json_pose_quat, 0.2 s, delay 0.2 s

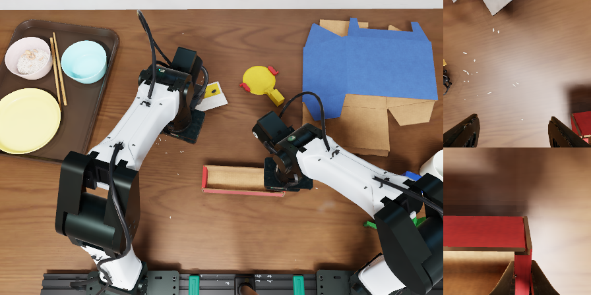R 229 -88 50, -2 -2 -100, -6 -100 2, 9. L 338 149 101, 5 1 -100, -31 -95 -3, 48. Camera 18 52 908, 33 1 -94, 0 -100 -1
{"right": {"position": [0.229, -0.088, 0.050], "rotation": [0.010, 0.999, -0.031, -0.012], "gripper": 0.009}, "left": {"position": [0.338, 0.149, 0.101], "rotation": [0.011, -0.987, 0.158, -0.022], "gripper": 0.048}}

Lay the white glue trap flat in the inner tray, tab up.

{"right": {"position": [0.139, -0.064, 0.054], "rotation": [0.007, 0.990, -0.142, -0.006], "gripper": 0.000}, "left": {"position": [0.424, 0.182, 0.091], "rotation": [-0.028, -0.883, 0.468, -0.040]}}
